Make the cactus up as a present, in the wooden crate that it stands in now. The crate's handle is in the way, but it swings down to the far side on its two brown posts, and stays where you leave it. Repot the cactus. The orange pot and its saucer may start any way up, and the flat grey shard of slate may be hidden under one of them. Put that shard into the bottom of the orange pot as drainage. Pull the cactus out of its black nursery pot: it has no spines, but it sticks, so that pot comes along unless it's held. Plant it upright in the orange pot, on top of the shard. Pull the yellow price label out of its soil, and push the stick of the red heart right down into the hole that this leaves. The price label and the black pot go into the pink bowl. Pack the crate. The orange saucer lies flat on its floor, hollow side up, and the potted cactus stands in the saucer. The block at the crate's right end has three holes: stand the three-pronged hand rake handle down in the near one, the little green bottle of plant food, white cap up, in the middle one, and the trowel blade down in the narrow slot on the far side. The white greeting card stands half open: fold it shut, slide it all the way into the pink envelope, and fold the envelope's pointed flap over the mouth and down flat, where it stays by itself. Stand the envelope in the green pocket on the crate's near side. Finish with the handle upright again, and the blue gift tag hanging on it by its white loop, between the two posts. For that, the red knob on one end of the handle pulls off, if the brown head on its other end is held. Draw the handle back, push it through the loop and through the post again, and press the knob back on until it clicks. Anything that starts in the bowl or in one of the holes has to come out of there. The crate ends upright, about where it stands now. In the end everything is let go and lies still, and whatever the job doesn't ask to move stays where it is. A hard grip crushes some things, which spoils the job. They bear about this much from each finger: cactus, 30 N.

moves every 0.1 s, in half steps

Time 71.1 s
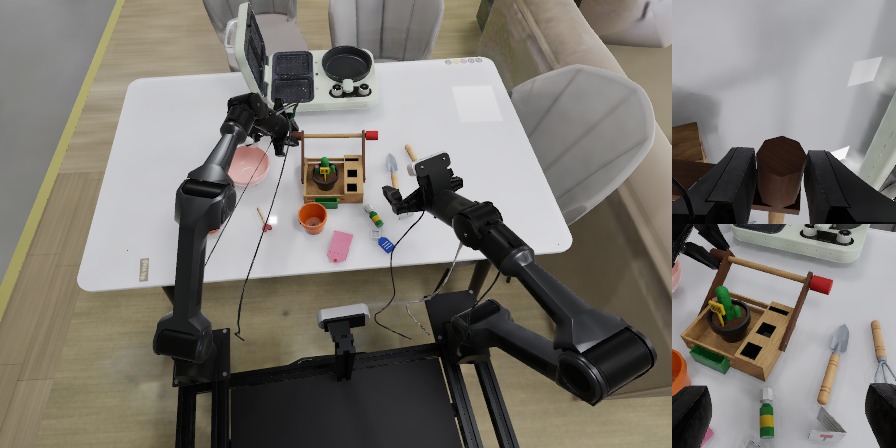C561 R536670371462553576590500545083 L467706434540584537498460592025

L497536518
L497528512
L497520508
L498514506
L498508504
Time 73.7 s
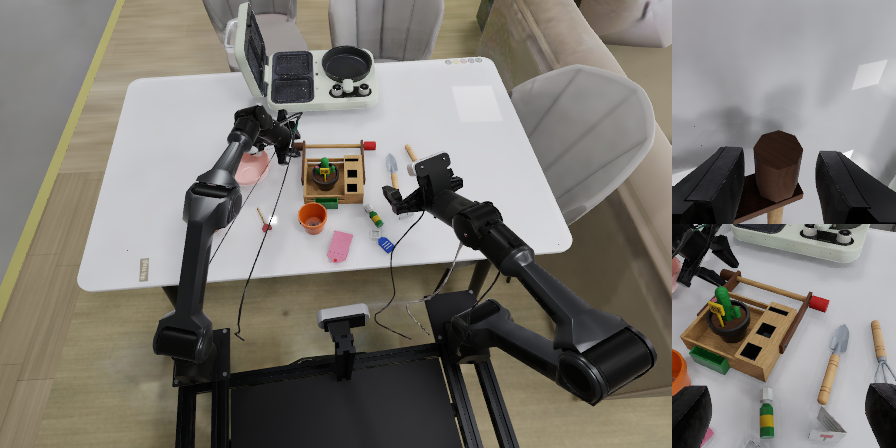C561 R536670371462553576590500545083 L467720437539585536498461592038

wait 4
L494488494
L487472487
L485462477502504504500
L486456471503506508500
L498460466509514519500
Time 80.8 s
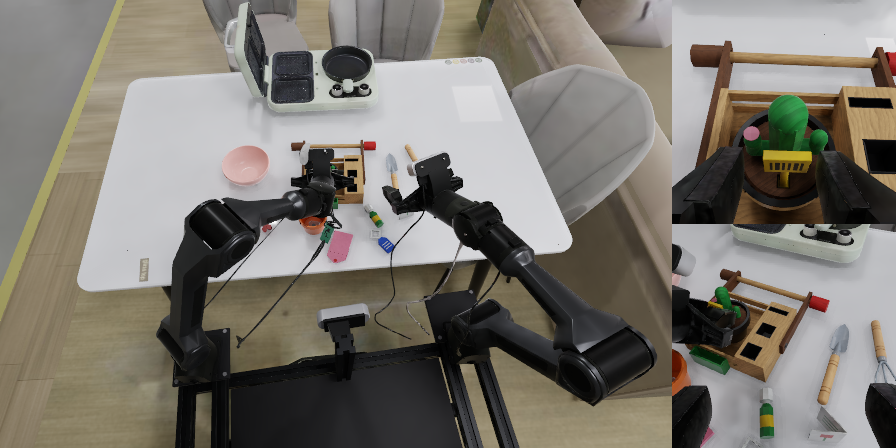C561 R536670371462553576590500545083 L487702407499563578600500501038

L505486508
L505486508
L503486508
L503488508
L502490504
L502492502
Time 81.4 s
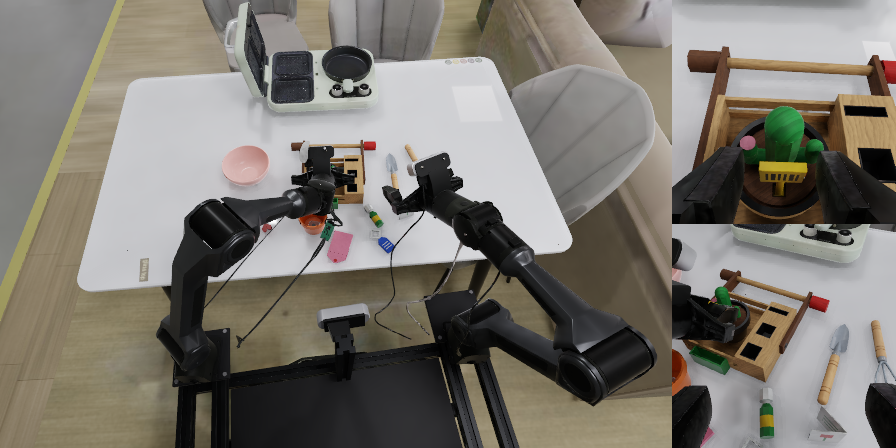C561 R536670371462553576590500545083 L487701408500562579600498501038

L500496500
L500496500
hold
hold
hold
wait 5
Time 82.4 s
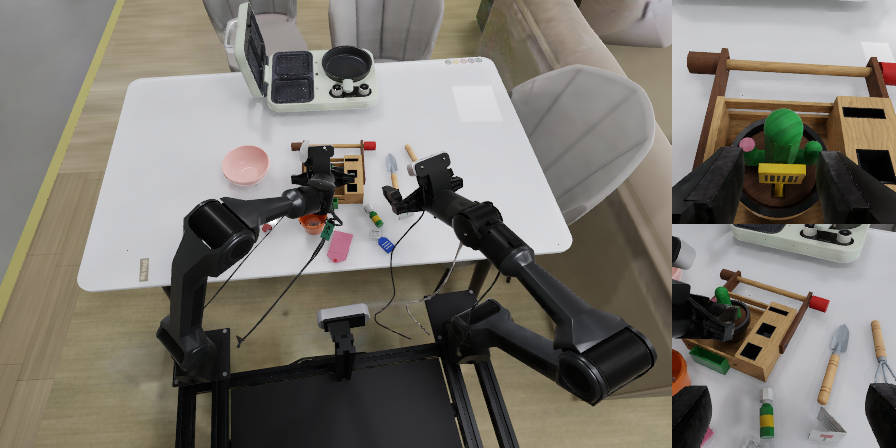C561 R536670371462553576590500545083 L487700408501562579600497501038

L500500500500500500476
L500500500500500500476
L500500500500500500488
L500500500500500500492
L500500500500500500492
L500500500500500500492
L500488500
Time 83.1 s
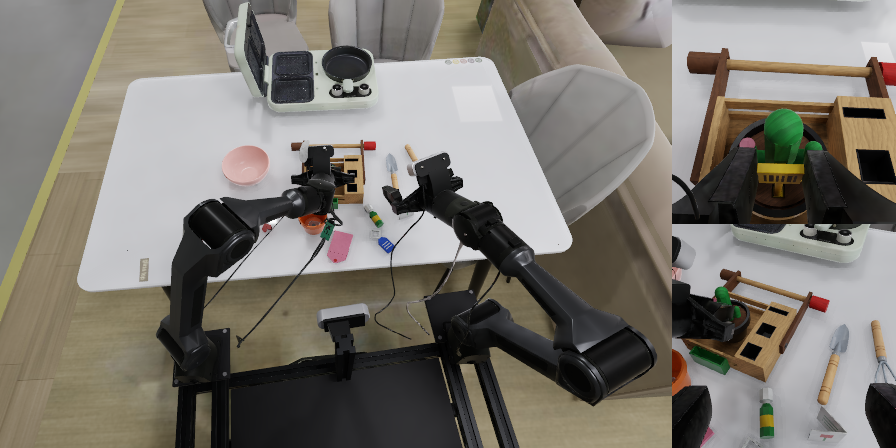C561 R536670371462553576590500545083 L487700408501562579600497501023

L500476500
L500462498
L498454498
L496454498
L496458498
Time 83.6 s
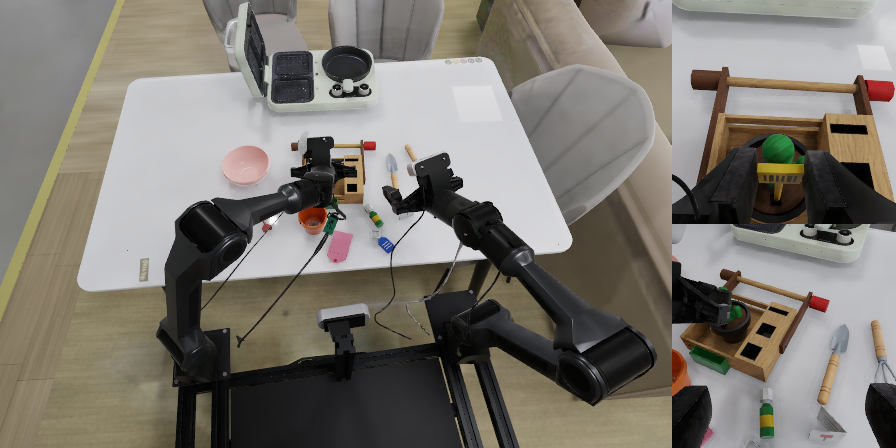C561 R536670371462553576590500545083 L488692408502561579600496501023

L477454487503494512490
L457444475507488520490
L430436468504482524490
L414436463498482524490
L408456470489484513490
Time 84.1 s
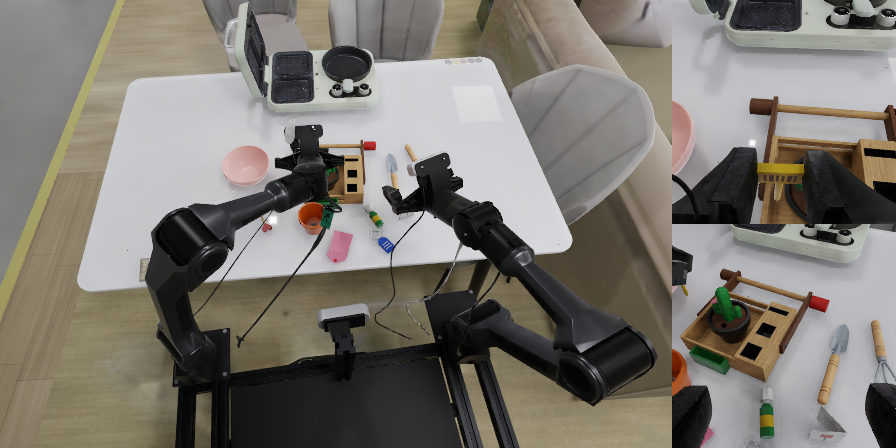C561 R536670371462553576590500545083 L476677404488558580599505511023

L411474480484488507490
L412488490482490501490
L416494495480490499490
L418496497478492497490
L422496499478492495490
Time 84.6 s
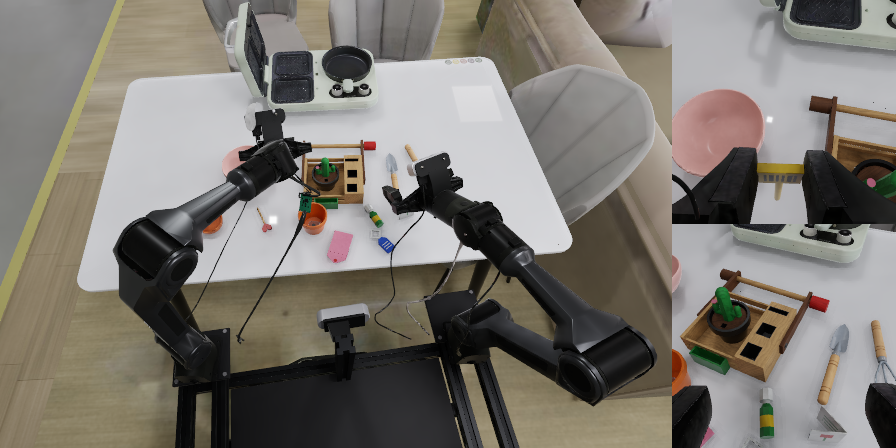C561 R536670371462553576590500545083 L456671401481568571597504522023

L426492503478494493490
L427488507481494491490
L437492508483496491490
L444512525481498491490
L451532543479500489490
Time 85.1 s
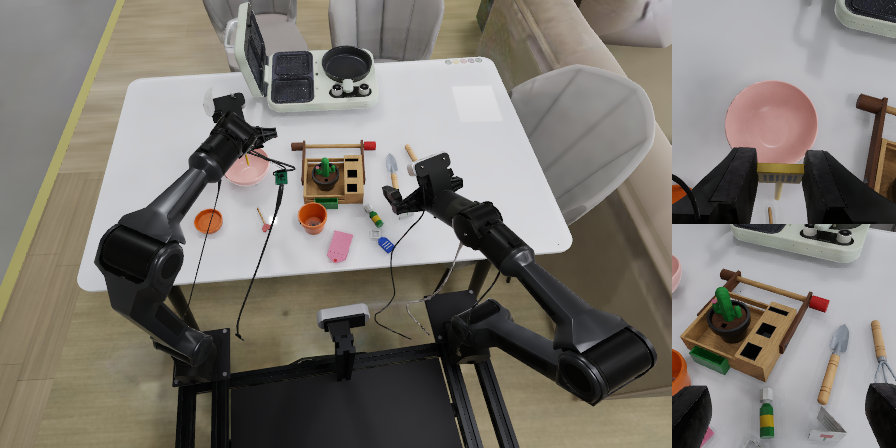C561 R536670371462553576590500545083 L439667401481578559595501530023

L473534540485502491490
L489556549484504493490
L496568560484506493490
L498574568484506493490
L494578570484504493490
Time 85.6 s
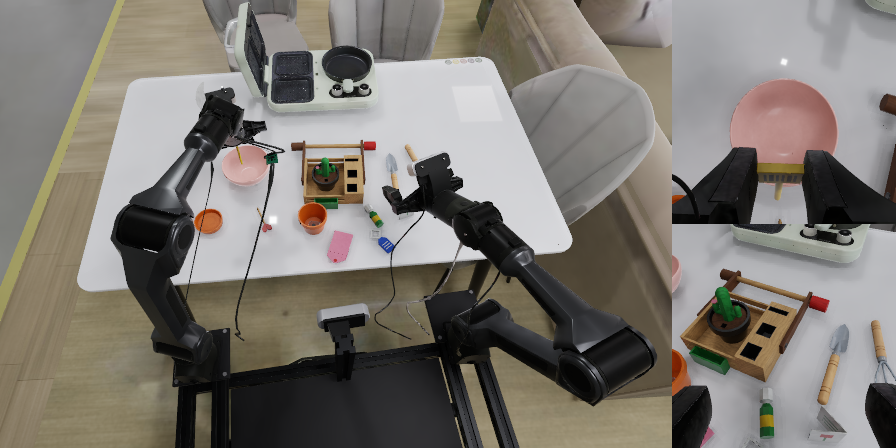C561 R536670371462553576590500545083 L433677410483586548595501531023

L496572566486504493490
L498562558488504493490
L501552550490504493490
L506536534496502494490
L506530530498502494490
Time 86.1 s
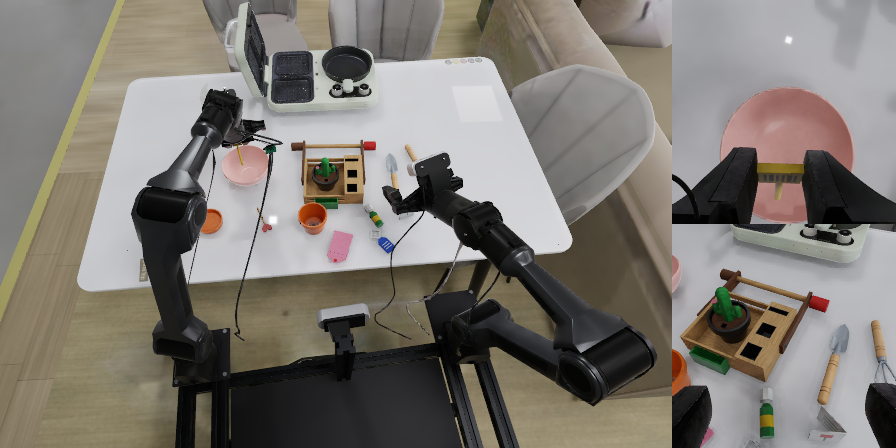C561 R536670371462553576590500545083 L430688417484590540595503531023

L506526528499502492490
L506524528499502492490
L506524526498502494490
L506522524498504494490
L509522523500504494490
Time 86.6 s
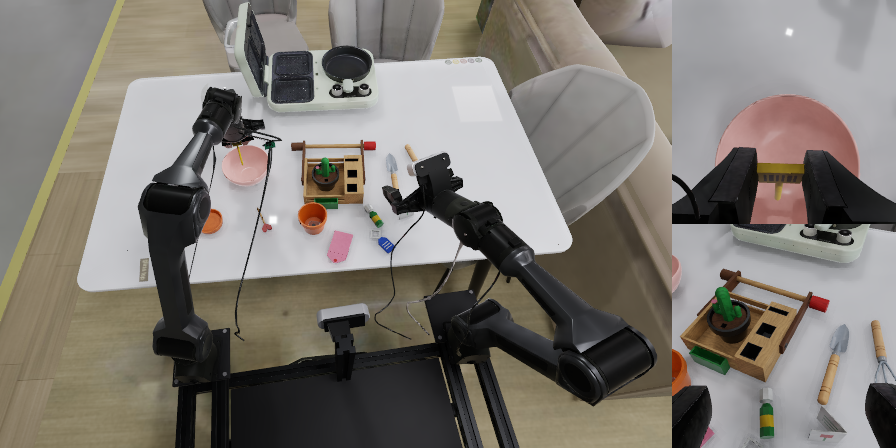C561 R536670371462553576590500545083 L429691420485592537595503531023

L509520523500502494490
L509518523500502494490
L509514519502502494490
L511510515502502494490
L511506513504502494490
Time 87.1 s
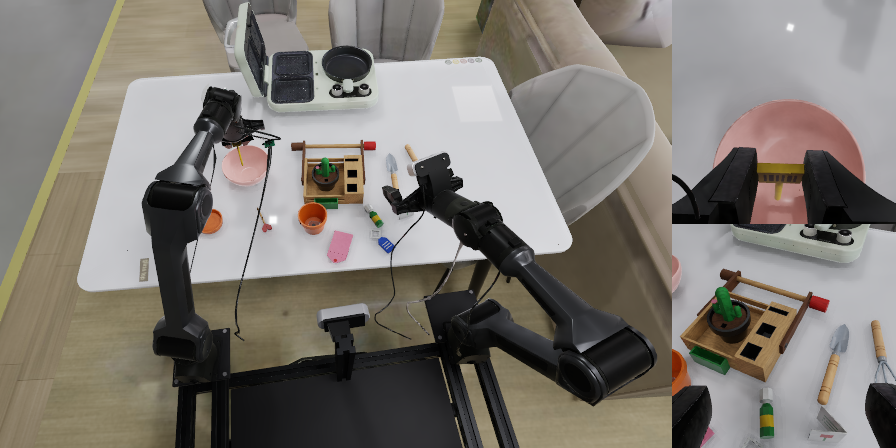C561 R536670371462553576590500545083 L428693422485593535595503531023

L511506511504502494490
L513506511504502494490
L513506511504502494490
L511504511504502494490
L507504510504502496490
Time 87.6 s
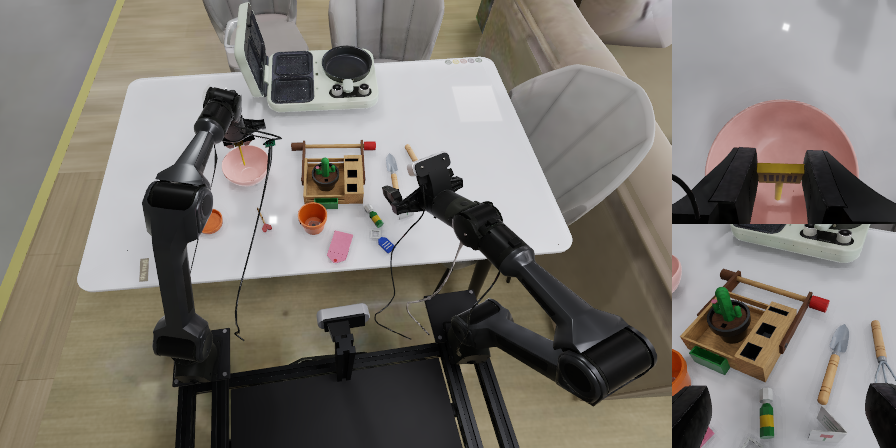C561 R536670371462553576590500545083 L430694423488593536595501531023

L504502506
hold
hold
hold
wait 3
R489508511498492496500 L500510500
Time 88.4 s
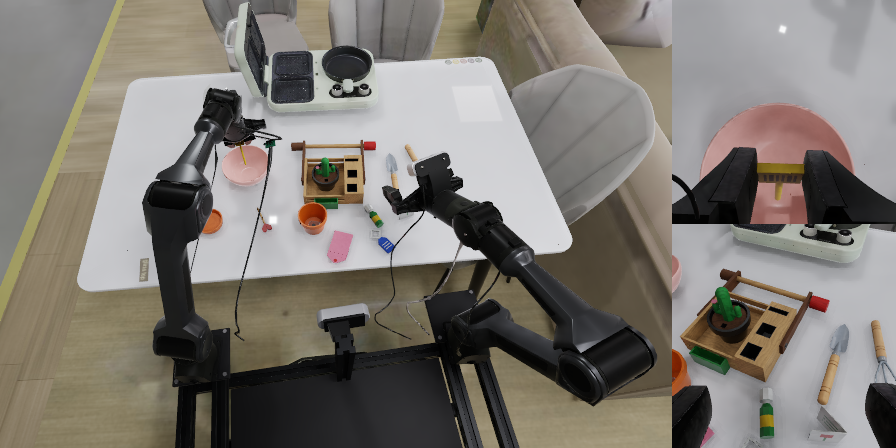C561 R535670371462553576589500545083 L430694423488592537595500530023

R479514521496486494500 L502522502
R464520536495478492500 L502532502
R455524545493474490500 L502538502
R447526551493468490460 L500542502
R443528552491464489461 L500540502
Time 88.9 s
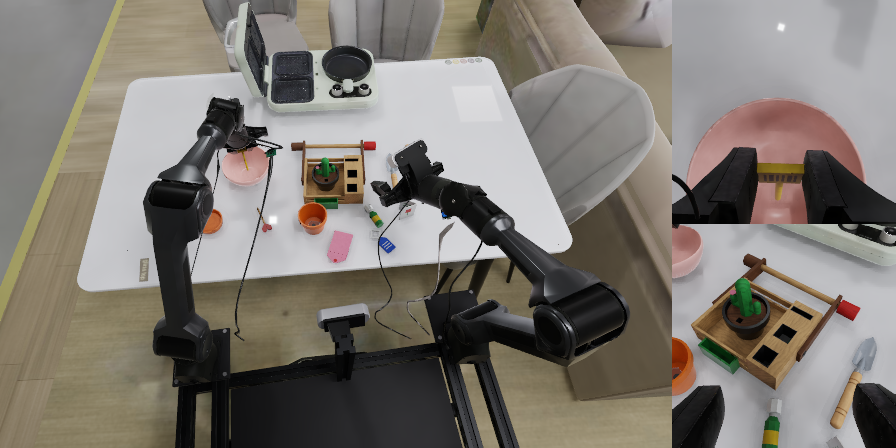C561 R527675379454560565579496561059 L430701423489592536596500529023

R454522535491470491475 L500530504
R452520533488468493494 L500522504
R446520533486466493500 L500518502
R450518525488468495500 L500514502
R446518525488466497500 L500512502
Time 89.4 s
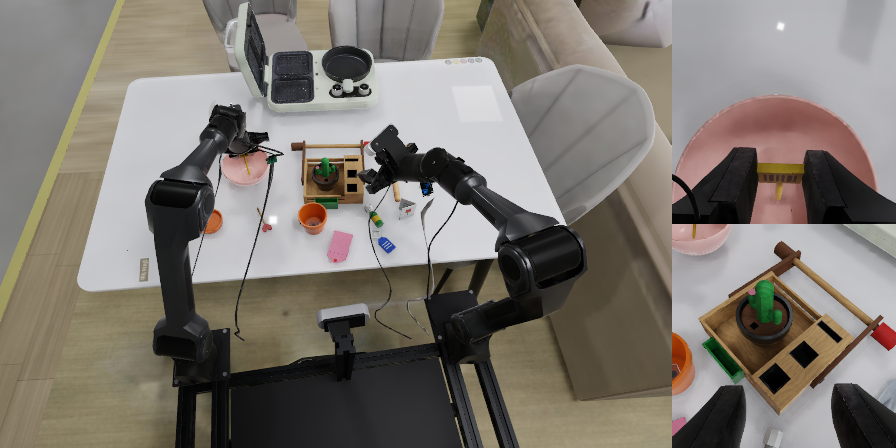C561 R518681389447567552566493575044 L430706423489592537595499530023

R440516526486464495500 L500508500
R447508519488468497500 L500506500
R445508517486466497500
R443506516486462495500
R449500509488466497500
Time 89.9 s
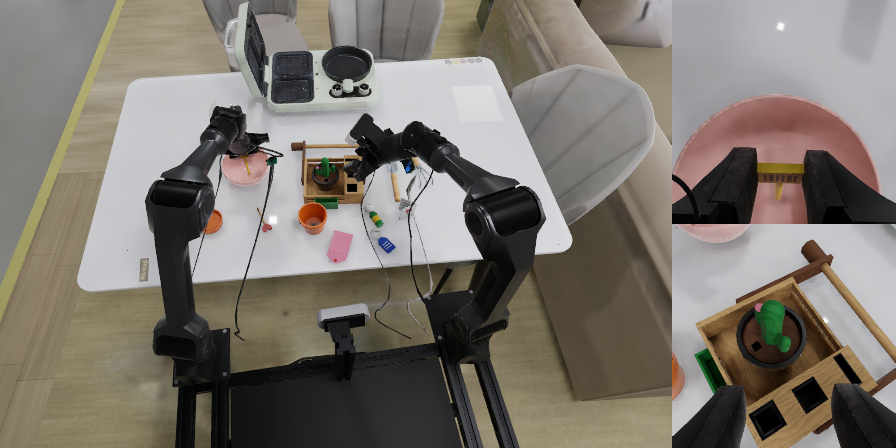C561 R508688400443573537550495587044 L430707423489592537595499530023

R454496501488468497500 L500502500500500502515
R456488495490470499500 L500502500500500502515
R460482491490472499500 L502502500500502500509
R467478486492476501500
R475470478492482503500
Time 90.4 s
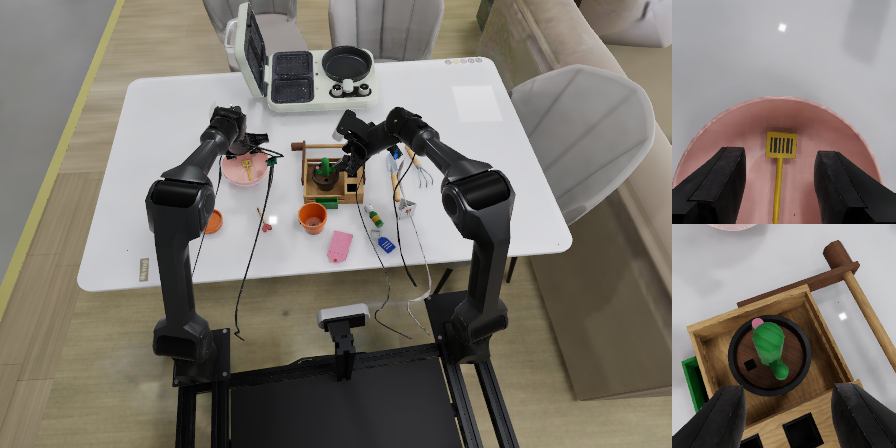C561 R501695407443579524535497594044 L430707423488592537595500530036

R477466477494484504500
R480462475494486504500
R480462475494486506500
R480462475492486505500
R479462477492486505500
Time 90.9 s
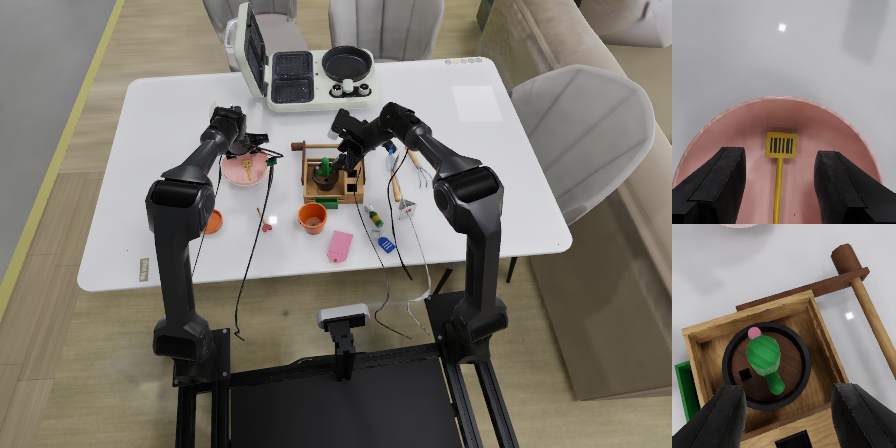C561 R499697409443580519529498596044 L430707423488592537595500530036

R480460475494486506500
R484458471494488506500
R488454467494490506500
R490450465496492508500
R492450465496494508500
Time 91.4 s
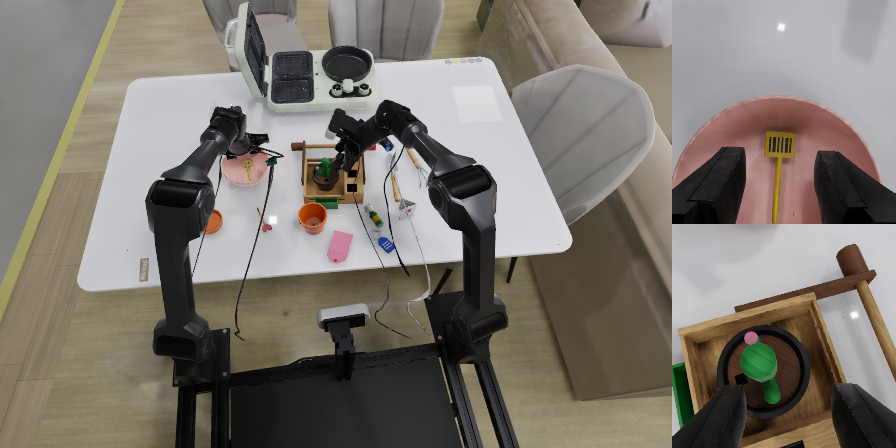C561 R498698410444581516526498597044 L430707423489592537596500530036

R492450465496494508500
R492450465496494508500
R492452469496496508500
R493464478498498506500
R497482486
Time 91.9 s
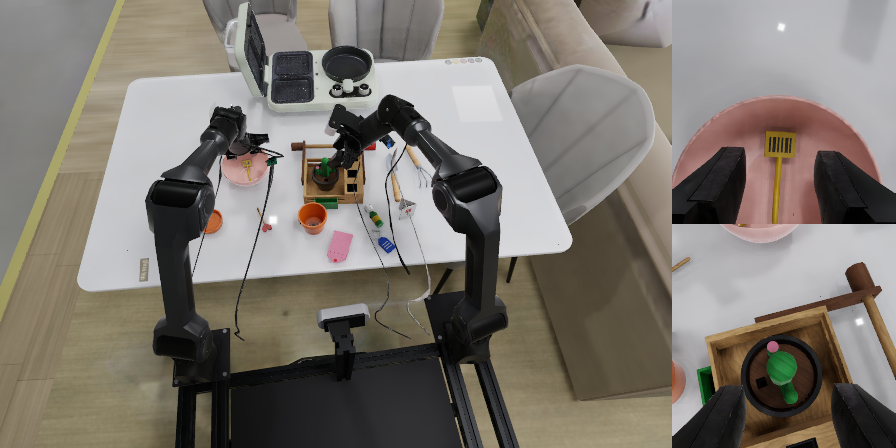C561 R496692407441579515524500597044 L430707423489592537596500530036

R499498492
R500504496
R500504498
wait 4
L503484492
L503466486
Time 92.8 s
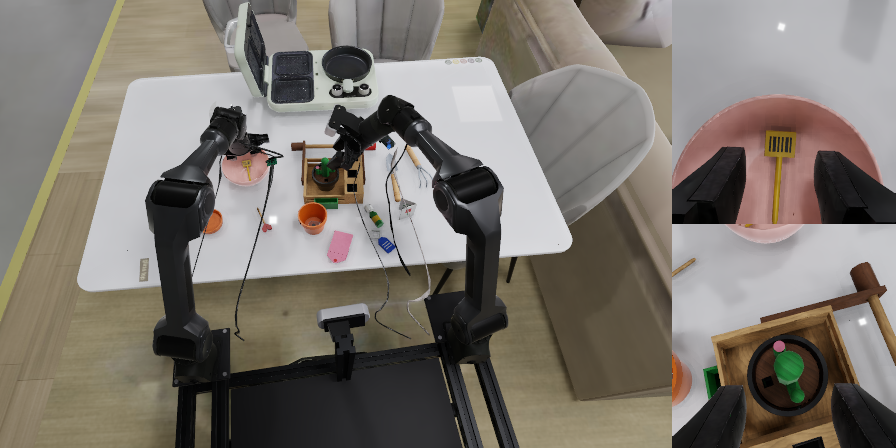C561 R496692406441579514524501597044 L430707423489592537595500530036

L497454490506500504500
L490448497510502507500
L481460521521506513500
L471470544531510520500
L470476562539516522500
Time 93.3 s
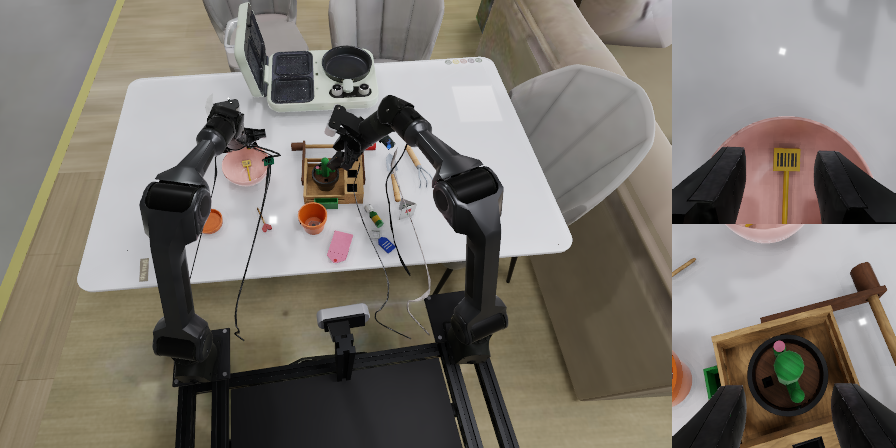C561 R496692406441579514524501597044 L428700427485587547597503525036

L474474568543520523500
L484472567543526521500
L490472563543528519500
L502472556541532517540
L513472551539536515540
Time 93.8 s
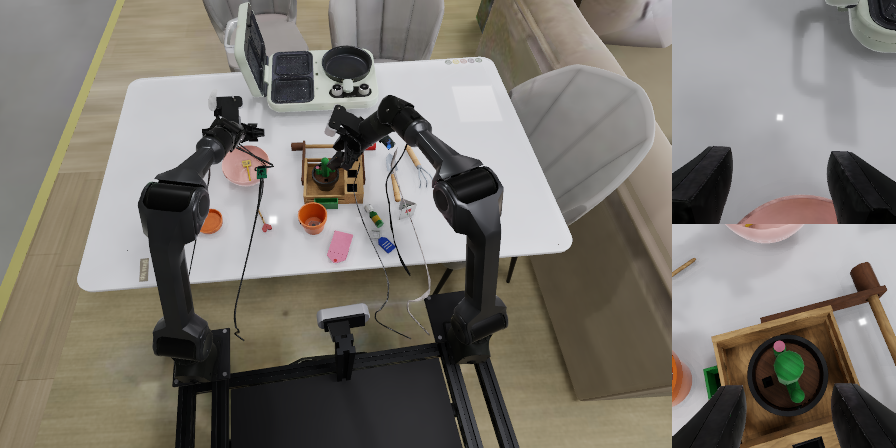C561 R496692406441579514524501597044 L427697438486571569599510510051

L525474544535540512532
L536476536533542510513
L545478525532544508500
L553482517530546506500
L560484506528548502500
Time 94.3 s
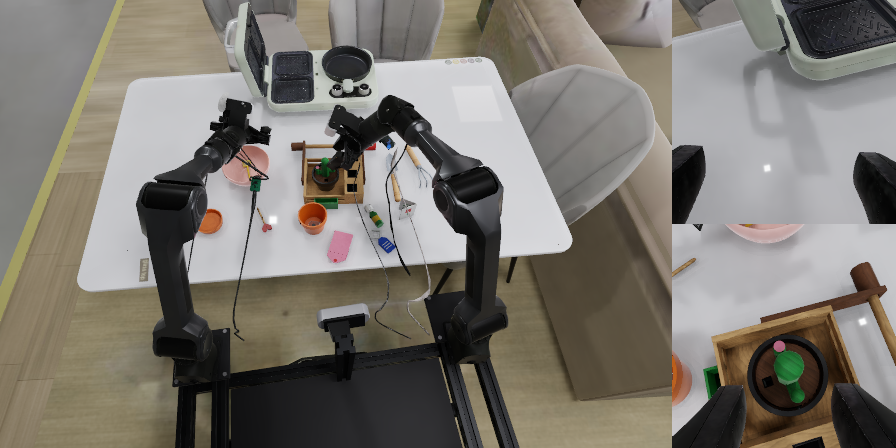C561 R496692406441579514524501597044 L436695444506554584597518481083

L566486496524550498500
L571488484520550493500
L574492477517550491500
L572496465513548489500
L571498456509548489500
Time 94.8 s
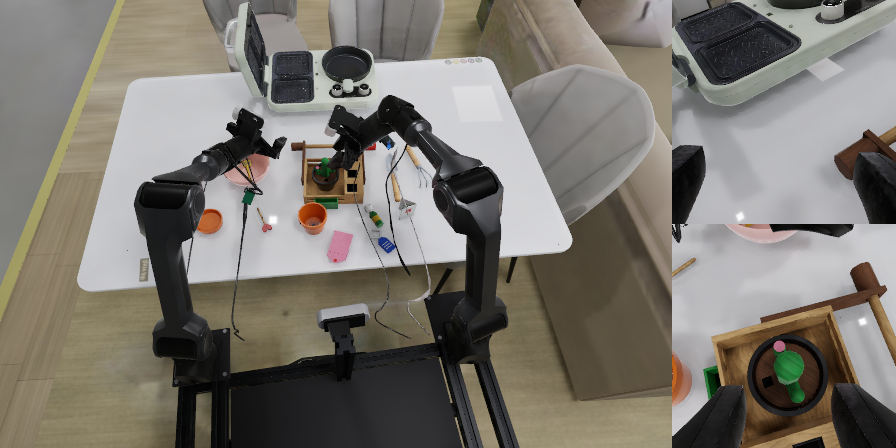C561 R496692406441579514524501597044 L452696438538545581584520449083

L567500448507546486500
L564498444503546484500
L545494461503530484500
L539494458499528484500
L539498450497530482500
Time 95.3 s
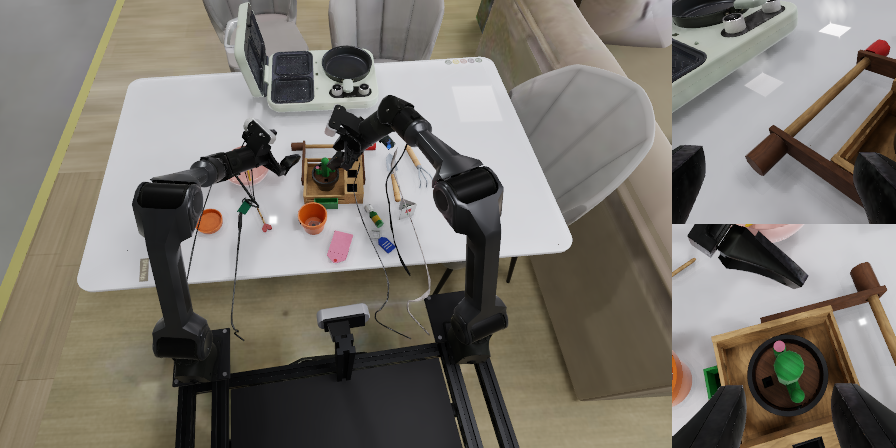C561 R496692406441579514524501597044 L465698427562542566566517427083

L533496458497526484500
L533496450495526482500
L534498442493528480500
L527496450493524480500
L527494454493522480500
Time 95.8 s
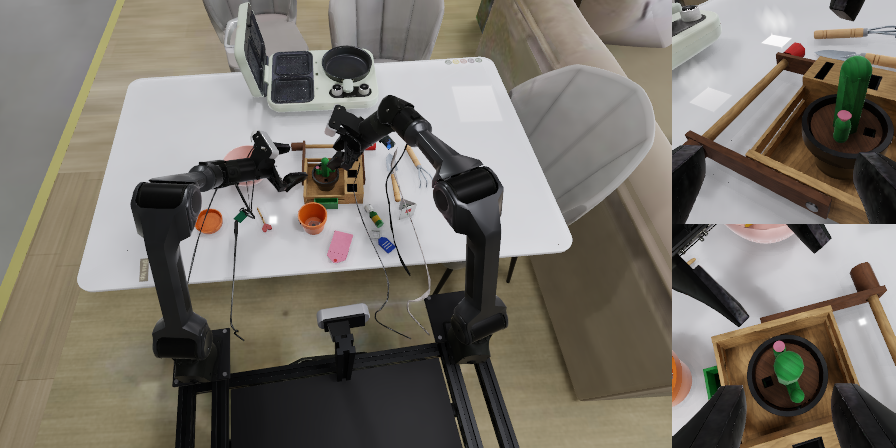C561 R496692406441579514524501597044 L473700415577540550550511414083

L527494460491518481500
L524496463491516481500
L522496473491512483500
L523496485493506484500
L526496498495502486500
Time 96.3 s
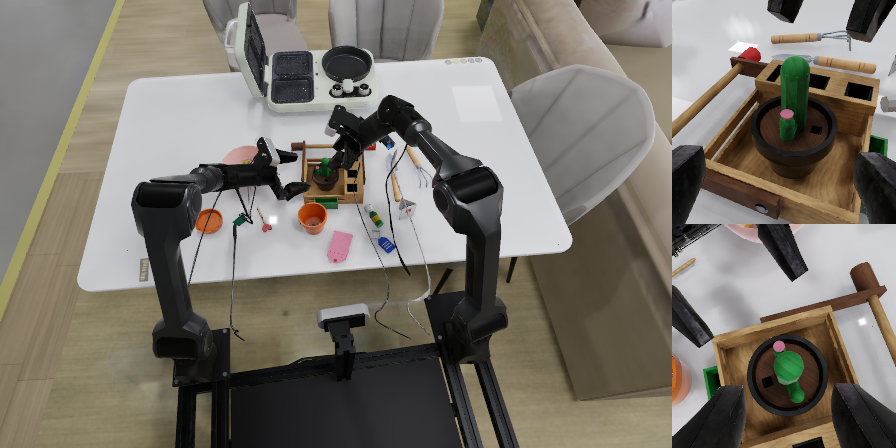C561 R496692406441579514524501597044 L478700407584538537538506408083

L526496504495500486500
L526496506495500486500
L525492510497498486500
L523488511497498486500
L525486512499498486500
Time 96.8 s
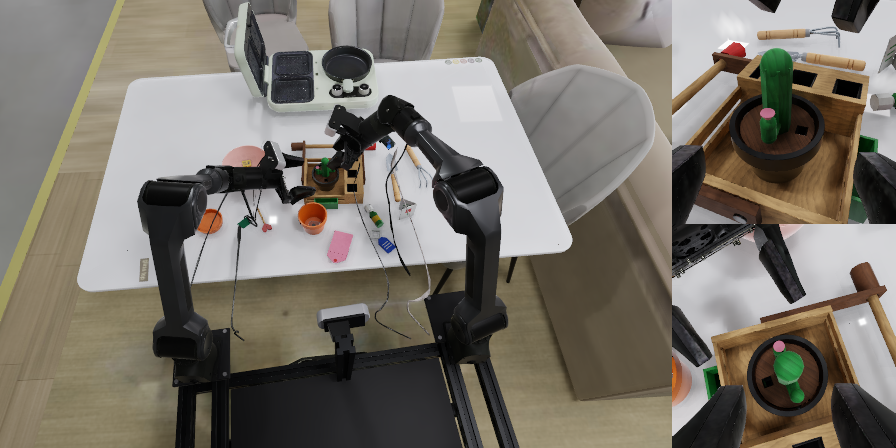C561 R496692406441579514524501597044 L481703405586539534535504407083

L519484513499496486500
L515482513499496486500
L509480515499494486500
L507480516499494486500
L507480516499494486500
L507480516499494486500
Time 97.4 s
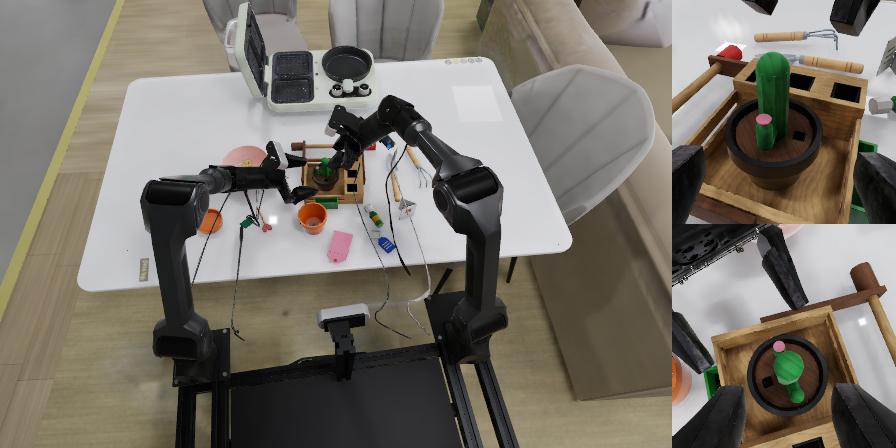C561 R496692406441579514524501597044 L483703406586537533535503406083

L507482512499494488500
L505488508499496492500
L504494504
hold
hold
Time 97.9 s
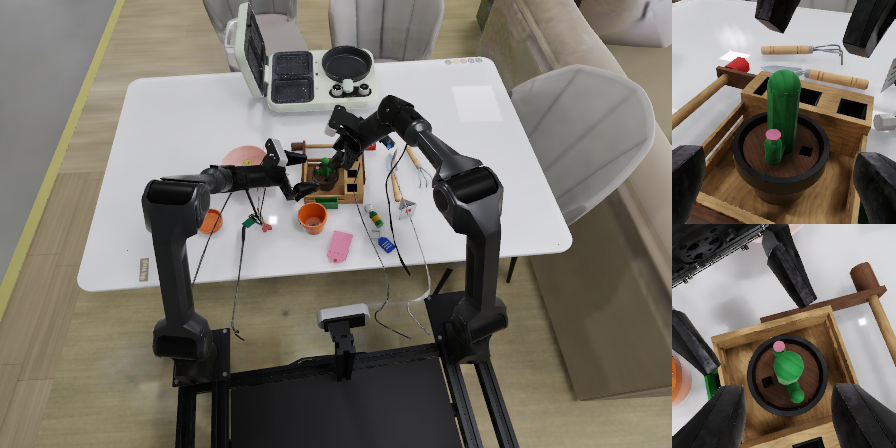C561 R496692406441579514524501597044 L484701407587534535537501407083

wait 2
R490514503 L516506505
R480528507 L531512512
R469542510 L545518517
R465552512 L549522521
R471542510 L539520520
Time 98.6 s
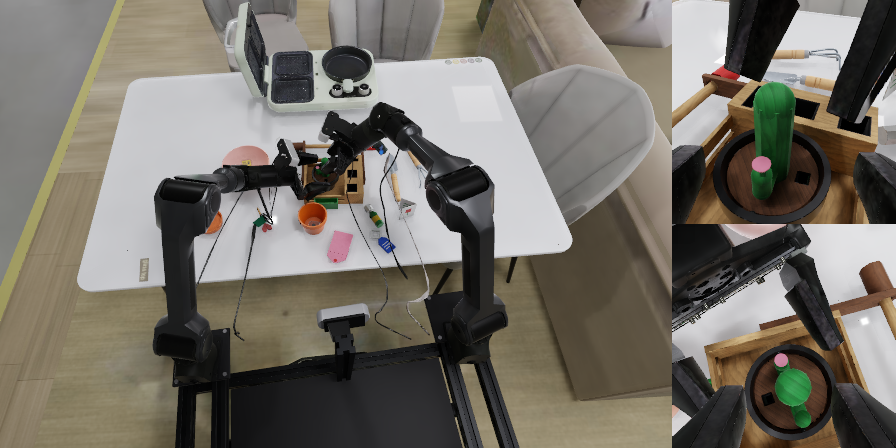C561 R492699407441580513524502597044 L492704409588533533535500406083

R477528511 L527516520
R485514509 L513510515
R489506509 L505506512
R494500508 L499504510
R496498506 L497502508
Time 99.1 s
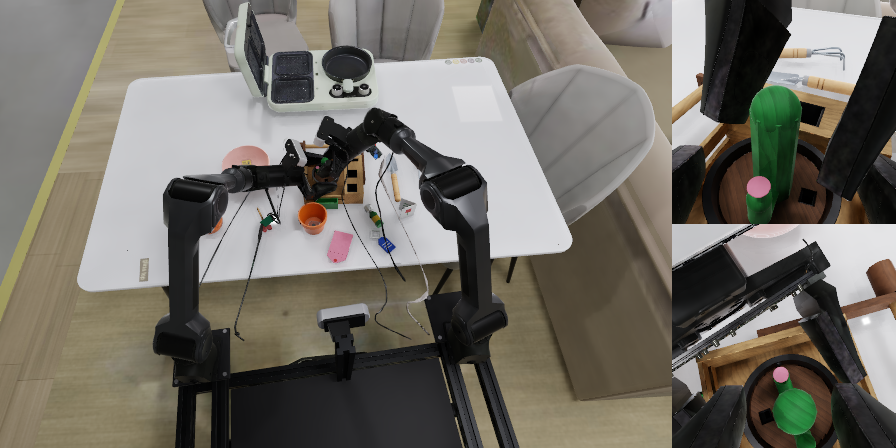C561 R490702407441580513525502597044 L495705410588533534536499407083

R498498506 L498500506
R498498506 L496500506
R498498504502498502494 L496500506502496502494
R498498504502498500494 L498500506502498502494
R500498502502498500489 L498498504500498502489
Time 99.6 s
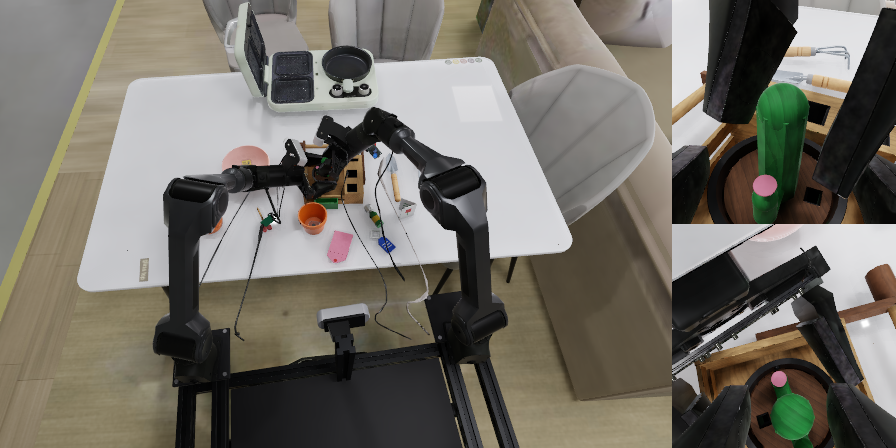C561 R489702408440579514524501597037 L495706411587534535537500407076

R502498502500500500489 L498498502500500502489
R502500500500500500489 L500498500502500500490
R500500500500500500489 L500498500502500500494
R500500498500500500489 L500498500502500502494
R500500500500500500492 L498498500500500500494
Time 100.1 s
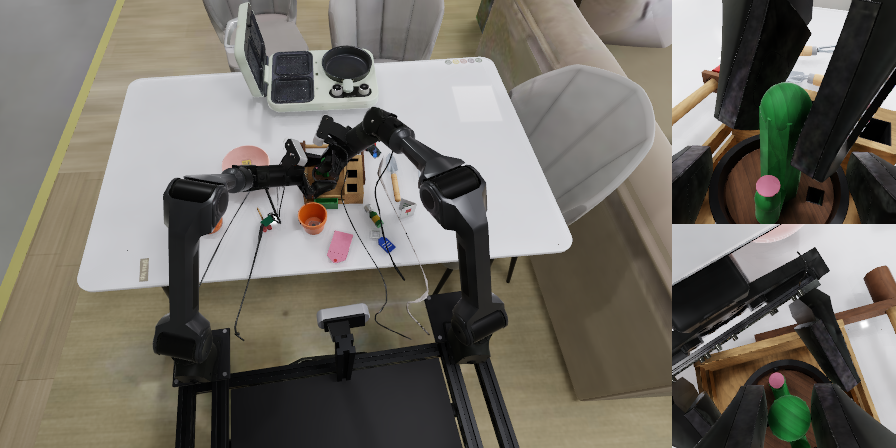C561 R489701408440579514524501597022 L495706411587534535537500407074

R500500500500500500494 L500498500500500500504
R500500498500500500494
R500494498500500500504
R502490498
R502480498
R500472498
R500460498
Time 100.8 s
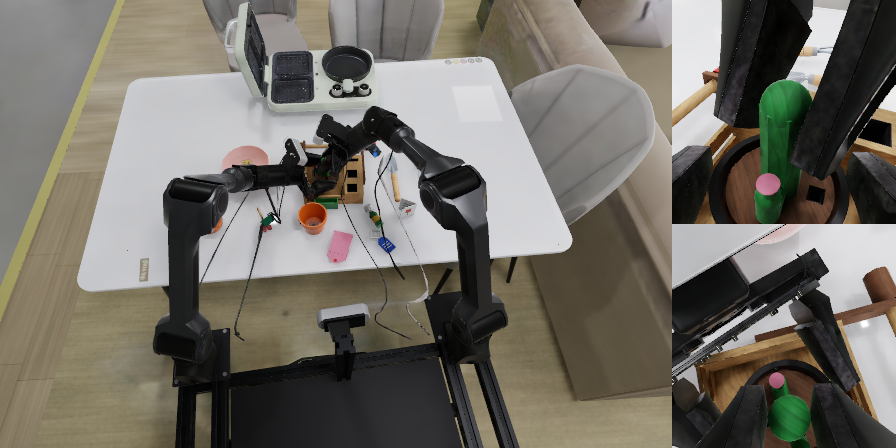C561 R489701408441579514524501597022 L495706411587534535538500407074

R500450496
R500444496 L498504500
R500444496 L498504498
R502452496 L500504498
R502460496 L500504498
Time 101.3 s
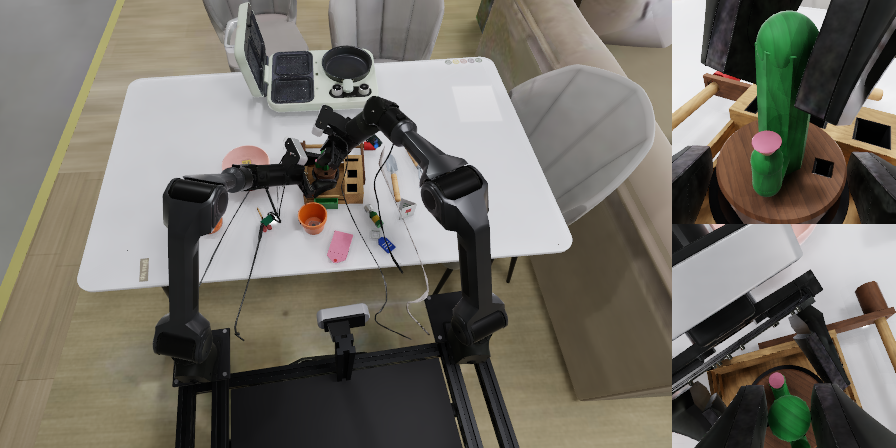C561 R489694408441579513524502597022 L495705411587534535538500407074

R502464498
R500464498
R500464498
R500464498
R502470498
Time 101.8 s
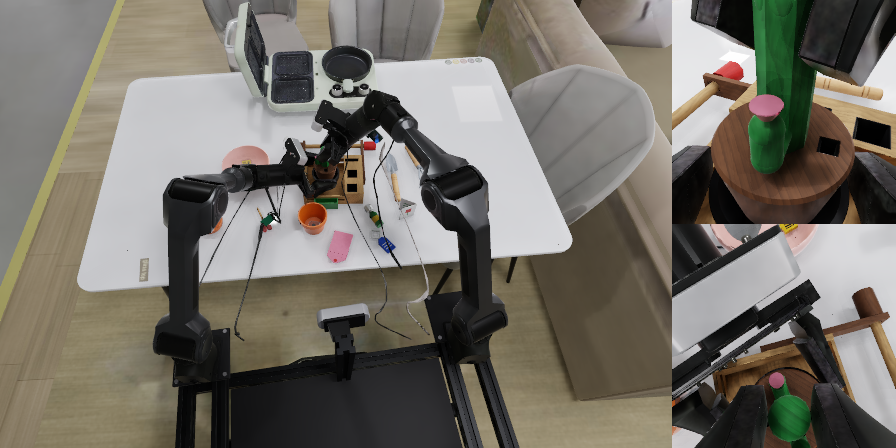C561 R489690408441580513523502597022 L495705411587534535538500407074

R502474498
R502478498
R500480498
R500480498
R500484498
